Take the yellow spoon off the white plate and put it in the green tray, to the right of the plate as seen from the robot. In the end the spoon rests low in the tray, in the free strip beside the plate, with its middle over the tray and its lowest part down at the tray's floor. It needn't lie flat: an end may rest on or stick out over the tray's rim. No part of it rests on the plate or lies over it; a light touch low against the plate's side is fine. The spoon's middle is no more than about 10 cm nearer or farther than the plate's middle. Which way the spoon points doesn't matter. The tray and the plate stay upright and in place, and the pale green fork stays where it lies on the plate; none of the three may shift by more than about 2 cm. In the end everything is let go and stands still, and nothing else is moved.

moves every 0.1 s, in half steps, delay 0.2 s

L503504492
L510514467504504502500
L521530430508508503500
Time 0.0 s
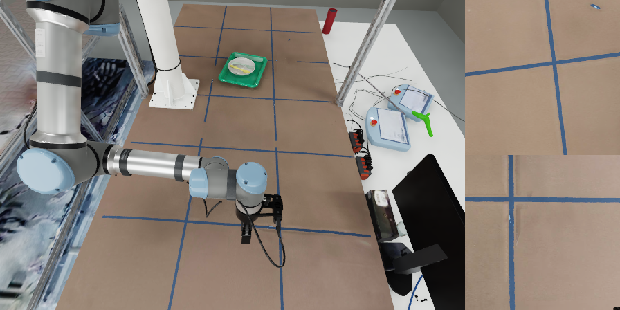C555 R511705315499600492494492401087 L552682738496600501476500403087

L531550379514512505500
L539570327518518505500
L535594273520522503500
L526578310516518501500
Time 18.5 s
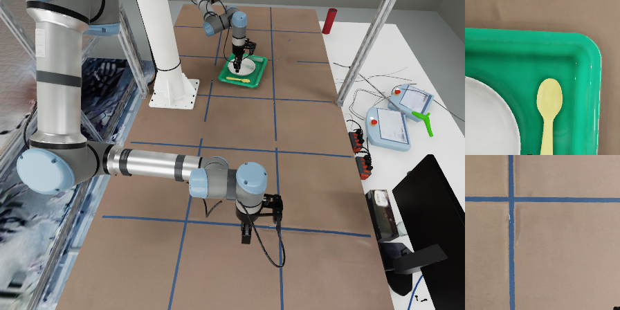C555 R511705315499600492494492401087 L509729570500600500471500404033

hold
hold
hold
hold
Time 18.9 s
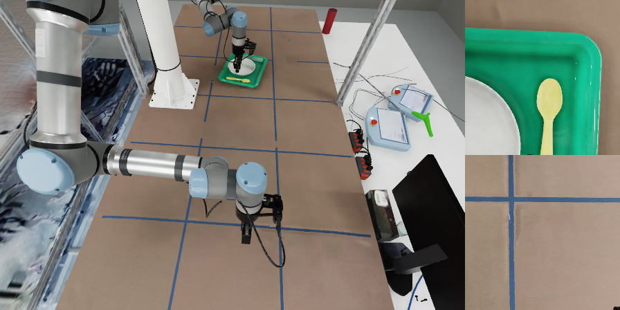C555 R511705315499600492494492401087 L509729570500600500471500404033

done
